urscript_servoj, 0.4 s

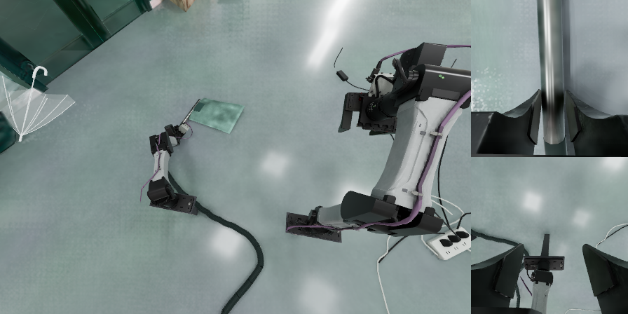R joints -11 86 110 -88 -6 -10, 276 -353 630, 44 2 -90, 0 -100 -2, 87. L joints 29 198 135 29 6 61, 549 625 28, 78 30 -55, -23 -68 -70, 34. Camera -91 -81 1105, 42 17 -89, 18 -98 -10
servoj([-0.1942, 1.5082, 1.9171, -1.5312, -0.0974, -0.1686]) # right
rq_move(0) # right
servoj([0.5030, 3.4552, 2.3606, 0.5096, 0.1117, 1.0571]) # left
rq_move(154) # left

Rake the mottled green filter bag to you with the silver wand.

servoj([0.4537, 3.4252, 2.2674, 0.5833, 0.2068, 1.1599]) # left
rq_move(255) # left
